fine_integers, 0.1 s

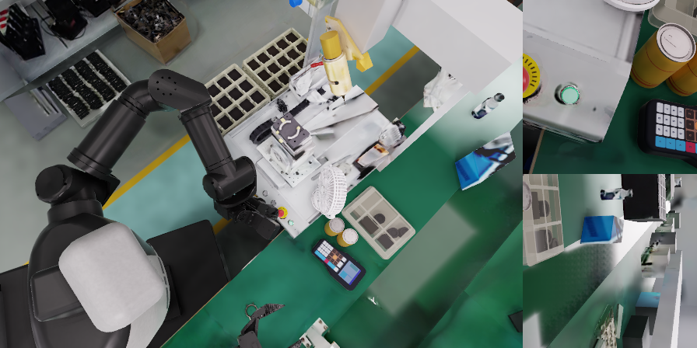R 386 -230 268, 98 14 -16, 14 -99 0, 92. L 446 79 173, 53 -13 -84, -72 -60 -36, 0. Camera 335 -94 1227, 10 30 -95, 94 -33 0
38589,-22951,26830,-23228,-1661,-19764,9240,44588,7927,17347,-25668,13307,-8261,0

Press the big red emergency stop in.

38712,-22881,27472,-23019,-1651,-20055,9240,44636,8039,17002,-25671,13360,-8190,51
